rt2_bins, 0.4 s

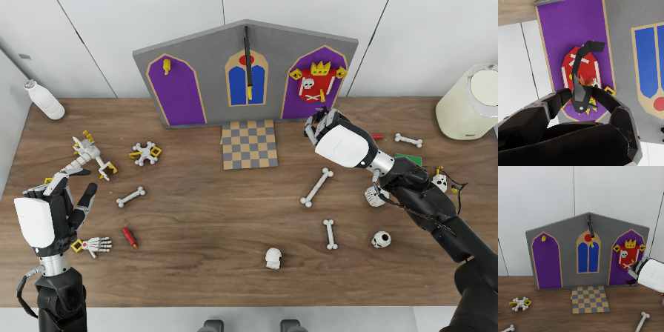R 570 -173 183, 97 6 -23, -2 99 17, 24, tips -8 133 177, -6 178 172, -12 129 110, -34 125 105, -51 127 109. L 398 318 231, 75 -58 -32, 45 8 89, 20, tips 52 135 169, 48 178 163, 41 131 105, 62 128 97, 78 128 96. Camera 149 0 849, 41 0 -91, -1 -100 0

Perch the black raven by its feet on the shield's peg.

0 135 118 137 84 91 133 255 128 128 128 128 128 128 128 128 128 128 128 128 128 128 128 128 128 128 128 128 128 184 128 128 128 128 128 128 128 128 128 128 128 128 128 128 128
